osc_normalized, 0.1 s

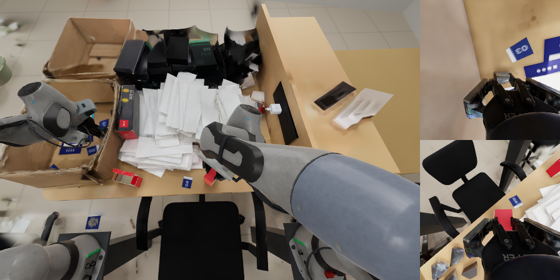R 265 -53 81, -39 33 -86, 64 76 0, 33. L 488 454 28, -2 -12 -99, 16 98 -12, 39. Camera 124 -26 793, 40 -4 -92, -4 -100 3

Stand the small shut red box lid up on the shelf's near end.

[0.000, 0.002, 0.068, 0.000, 0.000, 0.000, 1.00, 0.002, 0.011, 0.109, 0.000, 0.000, 0.000, 1.00]
